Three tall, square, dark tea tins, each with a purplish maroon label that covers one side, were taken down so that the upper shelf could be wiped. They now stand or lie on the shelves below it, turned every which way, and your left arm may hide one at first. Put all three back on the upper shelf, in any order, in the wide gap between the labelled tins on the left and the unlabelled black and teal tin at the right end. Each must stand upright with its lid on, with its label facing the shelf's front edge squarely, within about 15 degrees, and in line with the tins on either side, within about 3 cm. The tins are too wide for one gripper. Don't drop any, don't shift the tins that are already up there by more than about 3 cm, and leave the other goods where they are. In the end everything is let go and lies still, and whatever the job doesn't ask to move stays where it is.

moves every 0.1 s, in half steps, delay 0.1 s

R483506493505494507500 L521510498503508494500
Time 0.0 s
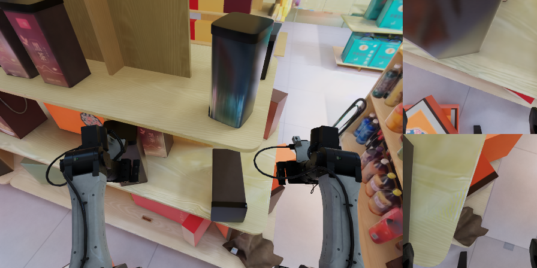C545 R571648352501588547600498501098 L431646351500587549600499500098

R466510488508488514500 L543518495506514487500
R434518472520476526500 L587534493516530478500
R408520457533466534500 L624542489528544470500
R390526444540458539500 L648554477533554463500
R381530439541452542500 L655560470533560461500
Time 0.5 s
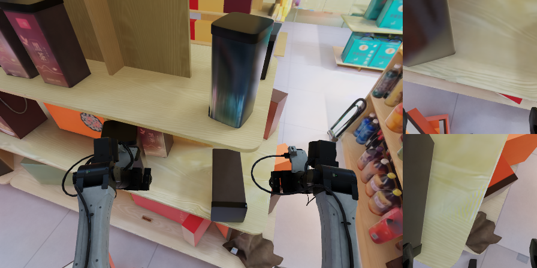C545 R563654348488583555599508510098 L443655351515583554599492485098

R381536439544446540500 L658566465533566461500
R381540439544442538500 L655568460533568461500
R392542445543444534500 L642564454531568465500
R401544448539446531500 L631560448528566470500
R419554464540450525500 L621554444529564473500
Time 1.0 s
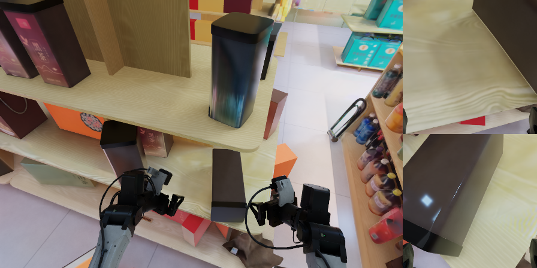C545 R542665337453553570587518545098 L474674347558558558578482440098

R433568476537454521500 L616556439531564475500
R447576487536460514500 L606552439530560479500
R457578492537466510500 L599550442531558483500
R466566496533474506500 L583538454526548488500
R474556496528480505500 L568534461524538492500
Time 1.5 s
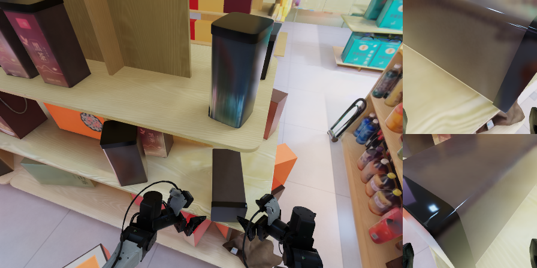C545 R535679338437531571576508564098 L494683341582536545551492414098

R480534497520484503500 L548522472517526495500
R485522495514488502500 L534510480513520496500
R489508494508490501500 L519500485509514497500
R489504492502492502500 L512498488507510497500
R491500492502494502500 L508496489506508499500
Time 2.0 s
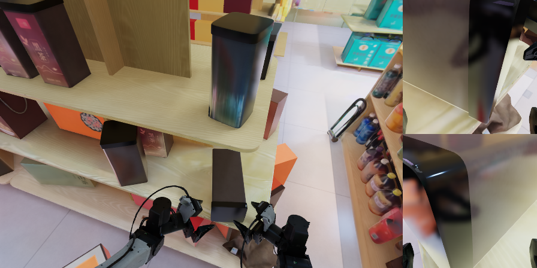C545 R533686339433522571572499569098 L501688338588530537539498408098

R491500492502494502500 L508496491504508499500
R491498492502494502500 L508494491504508499500
R493496493502494502500 L508494491504508499500
R493496495 L505494493504506499500
R494498497 L505494495
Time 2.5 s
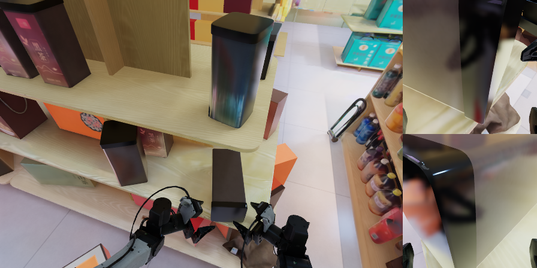C545 R532686338431522569571500570098 L502688337589529535537499407098

L502496498
hold
hold
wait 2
R489496494 L513496494
R476492486502498500500 L528492489500496498500
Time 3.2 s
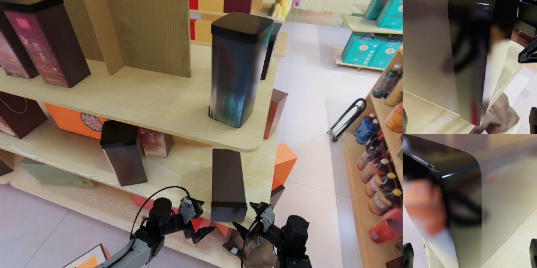C545 R531685337430521568570500572098 L503687336590529534535500406098

R475496492 L532494491500494498500
R483504503496508499500 L524498504496490499500
R487506504494506501500 L516504503494494499500
R486502498495500503500 L515500495492500499500
R477494482499486506500 L523486476495514495500
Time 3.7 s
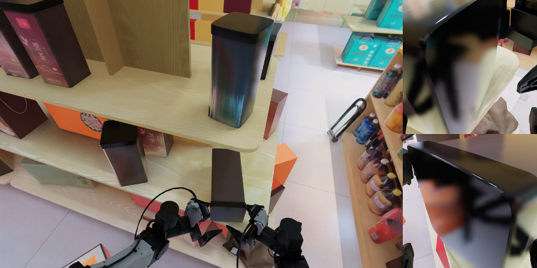C545 R525684335427520566567499574098 L508686334590527534535503406098

R463488465501470506500 L532476459497526491500
R461460465505470507500 L523444459503530484500
R457432466507472509500 L515412460508534479500
R454414463508470510500 L508398465508534477500
R454398463512470510500 L506386468510534475500
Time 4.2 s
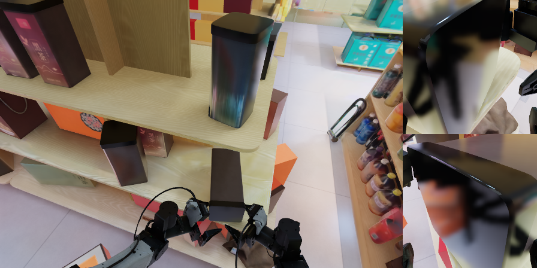C545 R523681334427520565567502575098 L507684334590526534535500406098

R461414467515470509500 L514400468512532480500
R465434466513472506500 L520420465511530484500
R469452466511472506500 L523438463508530487500
R469454466511472504500 L523440463508530487500
R469454466511472504500 L523440463510530488500
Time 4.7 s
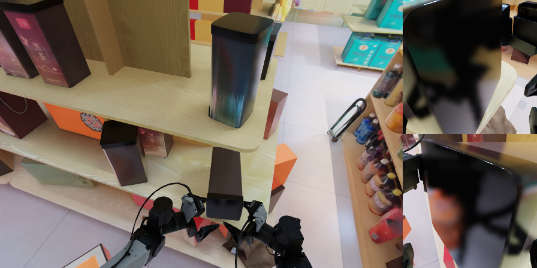C545 R522676334426518565566501575098 L505679335592522533534500406098

R469454466511472504500 L525440464510528488500
R469454466511472504500 L525440464510528488500
R469454466511472504500 L525440464510528488500
R466442464515470505500 L524434455509534485500
R460432461517468505500 L523428449505538483500
R456410462519468507500 L515406448506540479500
R454392461519470509500 L509390447508542477500
R452380463518472511500 L505378446510544475500
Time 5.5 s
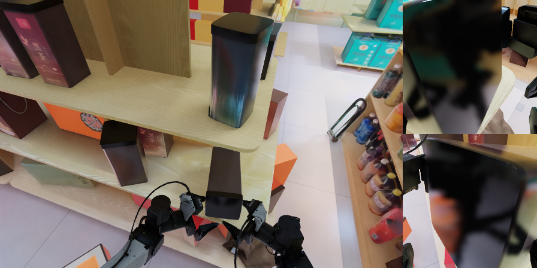C545 R521672334425516565565501576098 L504674336593519532533498406098

R452376463518474511500 L504376444510546477500
R451378465516476511500 L504380444508546479500
R455380466516478513500 L504384444505548481500
R457382468516480513500 L504386442505548483500
R459384468516480513500 L505390438505550485500
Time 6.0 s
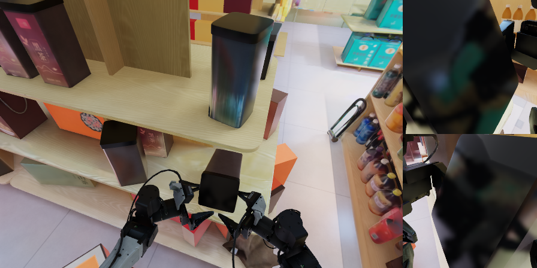C545 R516655333424508565565500576098 L500657338595509530530499405098

R463392469516482511500 L507396438506550487500
R465400469514482511500 L511406437506550491500
R471420470513480508500 L513424435505546493500
R474436473513480506500 L516438434507544495500
R478454476510480504500 L518454432507542495500
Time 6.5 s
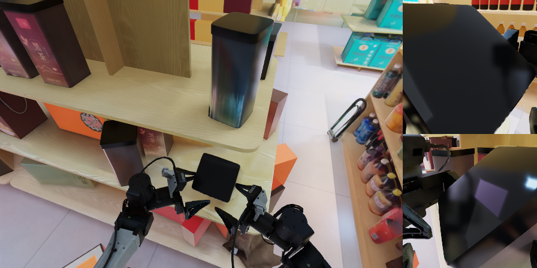C545 R513642332424501565565499576098 L498645340596503526527499404098

R478462476508480501500 L518462434507542497500
R478466476508480501500 L518466434507540497500
R478466476508480501500 L520466434507540497500
R478466476508480501500 L520466434507540497500
R478466476508480501500 L518466434507540497500
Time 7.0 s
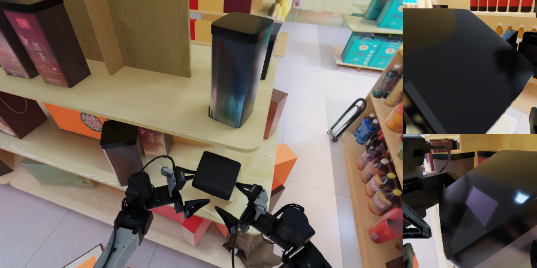C545 R513642332424500565565499576098 L498644340597503526526499403098

R478466476508480501500 L520468434507540497500
R478466476508480501500 L520468434507540497500
R476486475502478498500 L519476436502540498500
R474504477496476497500 L519484438500540498500
R475498481498476498500 L523478441500540498500
R476492486498476498500 L525474448500542498500
R482486501498478498500 L533470461500544498500
R483482513500482498500 L541468473501546496500
R489480529500484498500 L547470484501546496500
R491480537499486496500 L552470491498546498500
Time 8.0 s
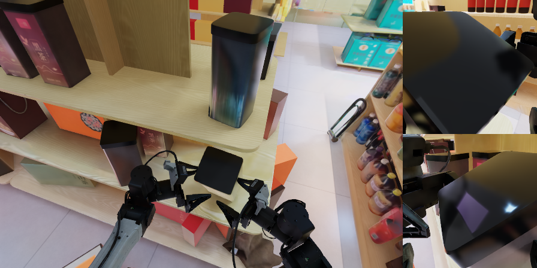C545 R515641338426500567567499574098 L500643346597502522522500403098

R494484546499490496500 L556474494498548498500
R495488550500494498500 L556478496500548498500
R492490547500494498500 L558482494502550498500
R488492543501496496500 L558482492504550499500
R486492536501500496500 L558484484504552499500
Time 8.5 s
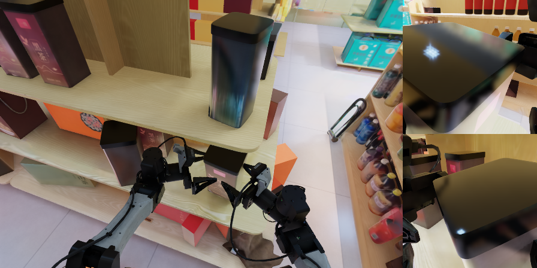C545 R521640351434502575575500566098 L506642358599502516516500401098

R485492528501504496500 L557484475506554499500
R481484515503508496500 L551480462506556499500
R479476506503512496500 L545478451506556499500
R470476499501512496500 L543476442506556499500
R465478494499514496500 L539474438506558501500
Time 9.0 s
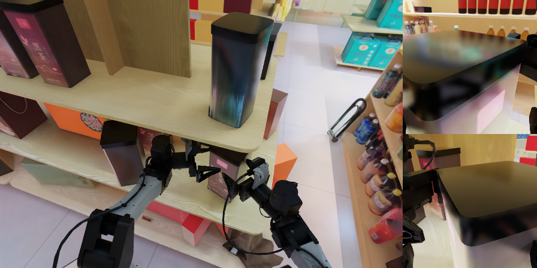C545 R523642358449505586586500551098 L511643368600502507507499400098

R457480488499504496500 L538474436506554501500
R452482484498492498500 L534474431506552499500
R458482487500486498500 L531474426507548497500
R459482489500482500500 L530474424507546495500
R463482490502480500500 L530474422507546495500
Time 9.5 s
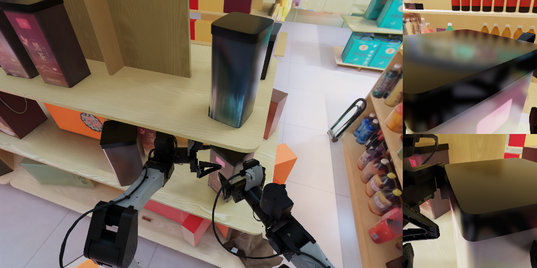C545 R521642357457508590590498544098 L512643370600504502502499400098

R463482491502480500500 L528476422505544497500
R463482491502480500500 L528474420503544496500
R463482491502480500500 L528474420505544497500
R463482491502480500500 L528476420502544498500
R463482491502480500500 L528474420504544499500
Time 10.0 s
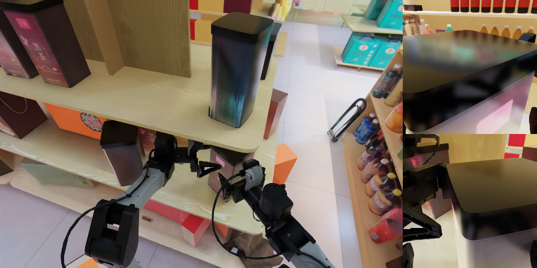C545 R521642357456508590590498544098 L512643370600503502502499400098

R463482491502480500500 L528474420505544497500
R463482491502480500500 L526474419505542497500
R463482491502480500500 L526476419503542496500
R463482491502480500500 L526474419505542497500
R463482491502480500500 L526474419505542497500
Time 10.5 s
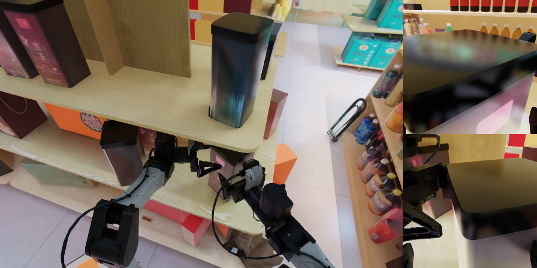C545 R521642357456508590590498544098 L512643370600504501501499400098

R475490494500486500500 L518488444503528496500
R487498496498492502500 L509504471500514498500
R503498482498496502500 L491508492498508500500
R517498471500500502500 L471510515496502501500
R516522468501486504500 L472530523494492501500
R513534474507474507500 L474548530494478501500
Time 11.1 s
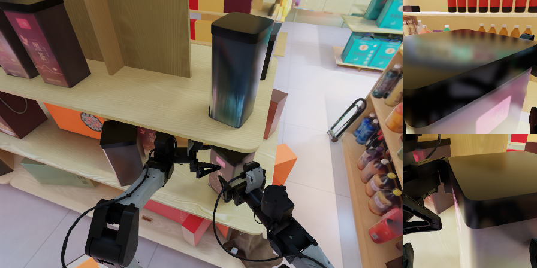C545 R522644353454508588589499547098 L511644370600503500500501400098

R522570490509464508500 L481578527492466501500
R529590497509458508500 L483598526490456500500
R534604502502458502500 L482596519490454500500
R532602504496458499500 L485588516490454498500
R531596518492460499500 L486578510492456499500
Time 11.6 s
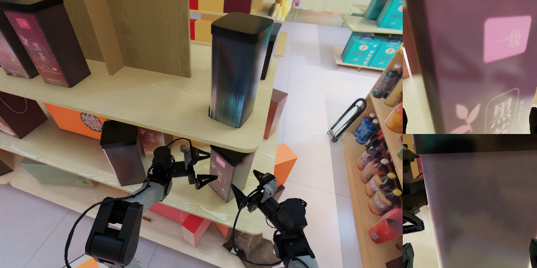C545 R532656355444496583583498556098 L508661371599503517517503401098

R536594527488462498500 L489576506490458498500
R523588528486460500500 L491570505490462498500
R512578524488458500500 L493566505490466498500
R501548518496464499500 L497554508488474498500
R500524520502474498500 L497546508488480498500
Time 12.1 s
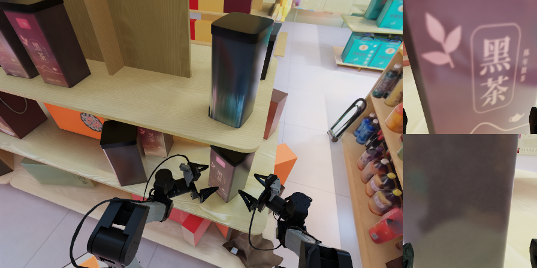C545 R538677363426502567567505574098 L507675367593502536536504407098

R503496517509486497500 L496526510490486498500
R508490514507494497500 L496518510490488498500
R510486514507500497500 L496512511490492498500
R513486517509502497500 L496512510492492499500
R513486519507504497500 L498510510492494499500
